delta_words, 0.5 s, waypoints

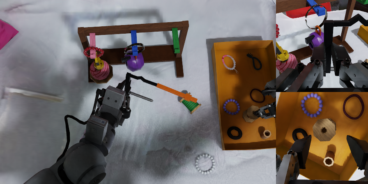R 391 1131 318, -22 97 14, 89 13 44, 58. L -29 992 360, 33 41 85, 93 0 -36, 12. Camera 1229, 0 95 32, 100 0 0

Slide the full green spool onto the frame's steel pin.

R left 78 up 34 away 7 tipaway 5 ccw 6 tipleft 2 open 1 L left 5 down 34 near 60 tipaway 6 cw 15 tipright 4 close 12
